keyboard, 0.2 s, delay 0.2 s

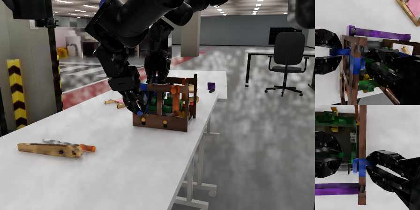R -10 236 916, -8 98 -17, -95 -2 31, 12. L -58 245 836, 32 85 42, 93 -21 -30, 16. Camera 318, 0 27 96, 100 0 0

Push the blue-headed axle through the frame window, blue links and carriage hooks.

R> a1 r2 x12 L> x16
